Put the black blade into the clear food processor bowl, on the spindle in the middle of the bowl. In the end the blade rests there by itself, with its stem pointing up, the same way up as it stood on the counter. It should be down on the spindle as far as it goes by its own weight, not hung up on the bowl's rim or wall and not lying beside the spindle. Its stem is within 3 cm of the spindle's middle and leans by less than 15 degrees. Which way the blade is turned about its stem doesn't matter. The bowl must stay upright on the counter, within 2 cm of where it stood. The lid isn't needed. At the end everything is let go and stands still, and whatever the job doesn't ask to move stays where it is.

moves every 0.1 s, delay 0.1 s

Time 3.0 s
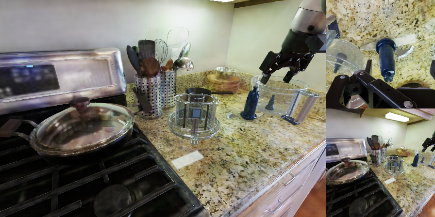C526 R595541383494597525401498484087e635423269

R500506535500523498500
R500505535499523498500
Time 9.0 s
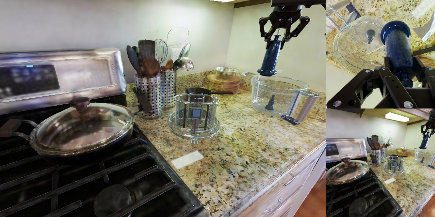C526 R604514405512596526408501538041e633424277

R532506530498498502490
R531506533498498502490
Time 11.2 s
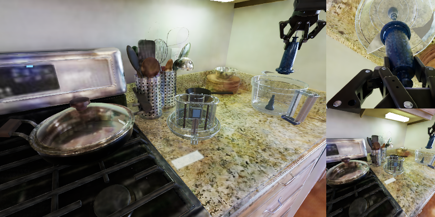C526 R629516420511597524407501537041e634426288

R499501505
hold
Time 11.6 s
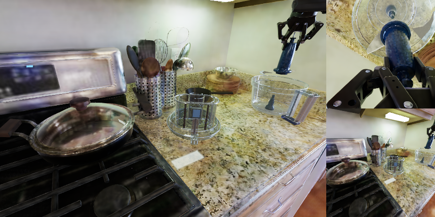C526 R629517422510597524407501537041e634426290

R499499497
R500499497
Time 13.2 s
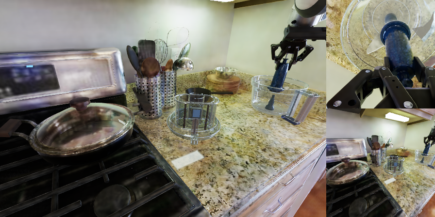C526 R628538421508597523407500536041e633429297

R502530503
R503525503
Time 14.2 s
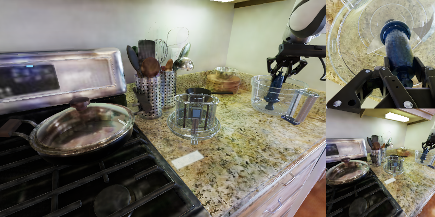C526 R628550422508597523407499536041e632432303

R502511501
R502508502
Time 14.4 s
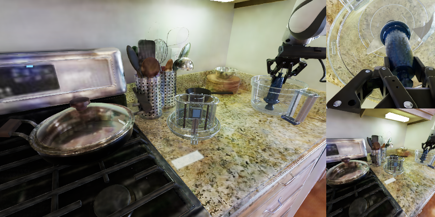C526 R628551422508597523407499536041e632432304

R502507502
R502506502
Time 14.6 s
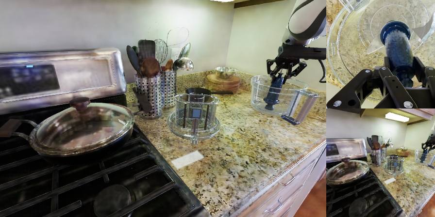C526 R628551422508597523407499536041e632432304

R502506502
R502506501
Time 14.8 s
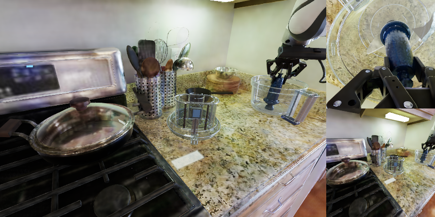C526 R628552422508597523407499536041e632432304

R501504501
hold
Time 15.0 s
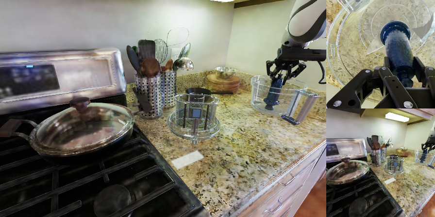C526 R628553422509597523407500537041e632433305

hold
hold
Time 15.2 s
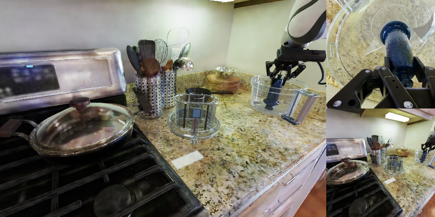C526 R628553422510597523407500537041e632433305

hold
hold
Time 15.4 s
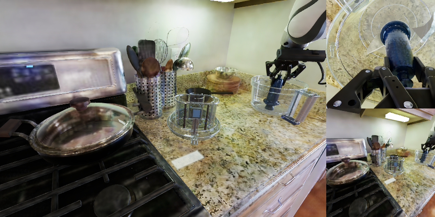C526 R628553422510597523407500537041e632433305

R501499501500500500521
R501499501500500500521
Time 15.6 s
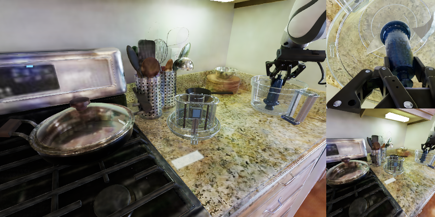C526 R628553422510597523407500537041e632433305

R501499501500500500521
R500500500500500500515
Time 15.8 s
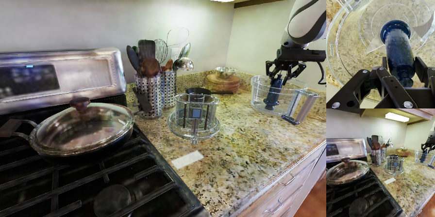C526 R629553422510597524407500537051e632433305

R499500499500500500506
R498500499
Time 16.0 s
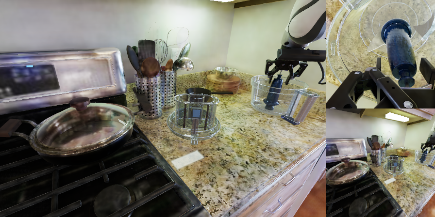C526 R629553422510597524407500537062e632433305

R498501498
R498501498
R499501498
R499501498
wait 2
R498486495499500500510
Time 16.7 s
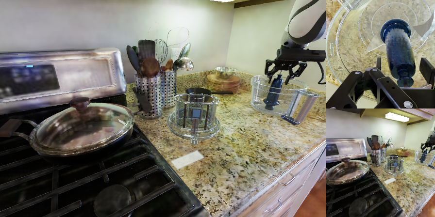C526 R629553422510596524407500537062e632433305

R497470492499500500510
R496450487499500500524
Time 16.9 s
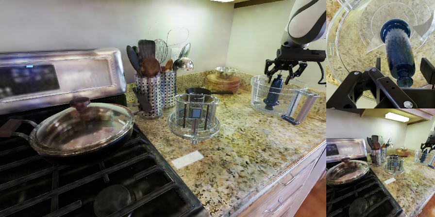C526 R628552422510596525407500537067e632432305

R495433482499500500516
R494424479499500500515
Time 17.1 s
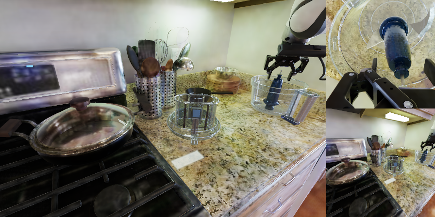C526 R628547422510596525407500537077e632431301

R493423476498500501505
R495445480
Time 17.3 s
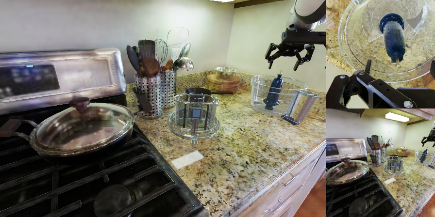C526 R627536420510596526407500537087e633428295

R497469485
R498489490
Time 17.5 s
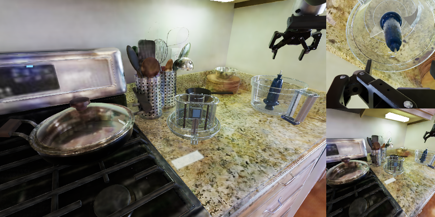C526 R627525418510596526407500538087e634426289

R498500493497499501500
R497502494497499501500
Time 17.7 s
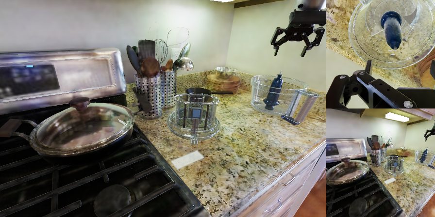C526 R627524417510596526407500538087e634426288

R497502494497499501500
R497501496
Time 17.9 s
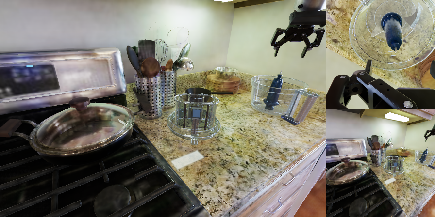C526 R627525417511596525407500538087e634426288

R498500497
R499499499
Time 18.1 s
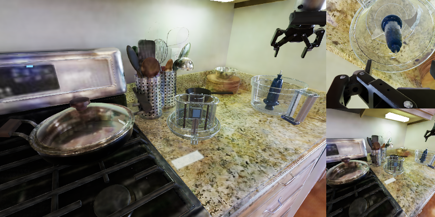C526 R626525416510597524407500538087e634426288

R500498500
R500498501
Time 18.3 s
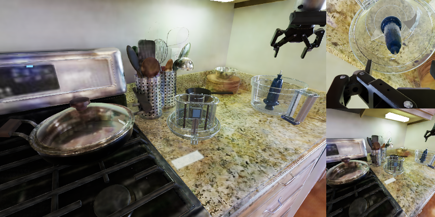C526 R626526416510597524407500537087e634426288

R501497501
R501497501
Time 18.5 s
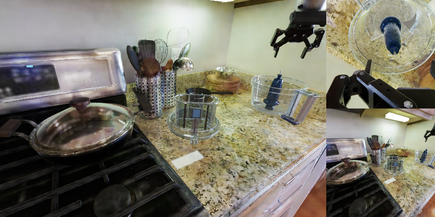C526 R626526415509597523407500537087e634426288

R501498501
R501498501
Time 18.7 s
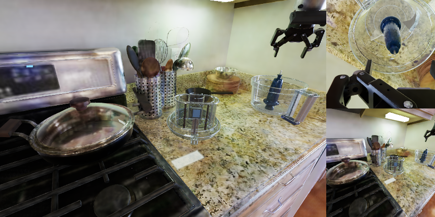C526 R626525416509597524407500537087e634426288

hold
hold
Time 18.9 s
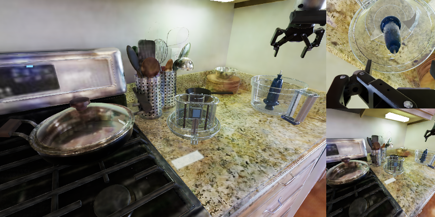C526 R626525416509597524407500537087e634426288

hold
hold
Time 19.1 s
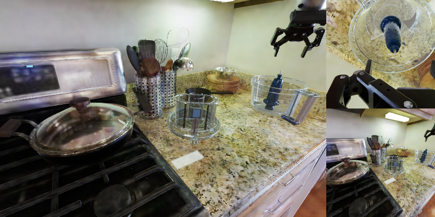C526 R626525416509597524407500537087e634426288

hold
hold
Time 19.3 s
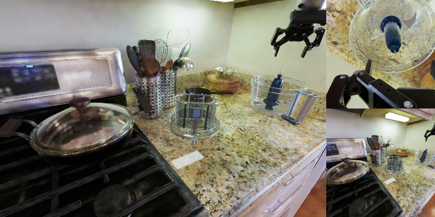C526 R626525416509597524407500537087e634426288

hold
hold
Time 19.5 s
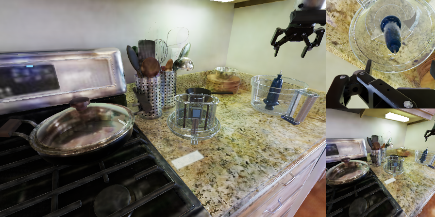C526 R626525416509597524407500537087e634426288

hold
hold
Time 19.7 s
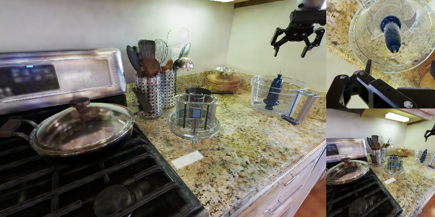C526 R626525416509597524407500537087e634426288

hold
hold
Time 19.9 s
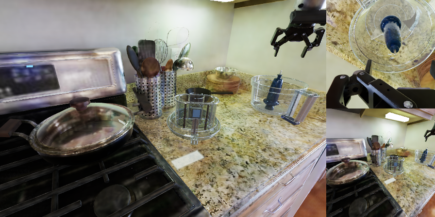C526 R626525416509597524407500537087e634426288

done
